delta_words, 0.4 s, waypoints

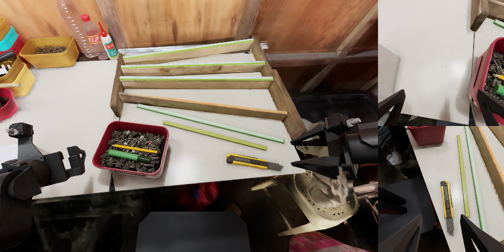R 253 366 150, -68 70 20, 29 1 96, 53. L -327 417 153, -15 77 62, 97 -2 25, 99. Base. Camera 535, 0 85 52, 100 0 0

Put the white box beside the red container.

R right 0 tipaway 0 open 1 L left 117 up 1 near 103 tipnear 5 ccw 10 tipleft 1 open 1 B500500500
